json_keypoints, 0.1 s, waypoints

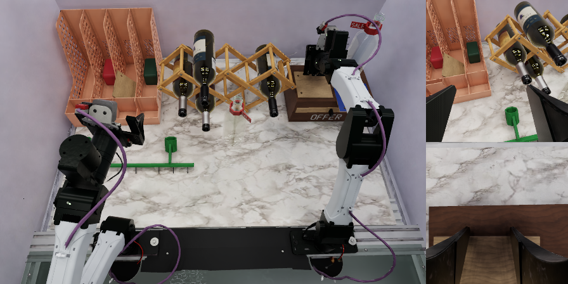R 583 -327 150, 80 -1 -60, -1 -100 0, 46. L 250 257 341, 98 -19 1, -19 -98 -1, 82. Camera -170 42 941, 49 -1 -87, -1 -100 0
{"right": {"points": [487.3, -325.7, 222.3, 583.4, -294.3, 149.7, 582.5, -360.2, 149.8]}, "left": {"points": [132.3, 280.3, 339.8, 240.3, 207.2, 340.4, 259.8, 307.5, 341.0]}}

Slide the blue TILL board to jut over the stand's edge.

{"right": {"points": [451.4, -326.8, 202.9, 538.3, -294.2, 120.1, 537.6, -359.6, 119.5]}, "left": {"points": [132.6, 281.9, 340.1, 239.7, 207.7, 340.7, 260.4, 307.3, 340.7]}}
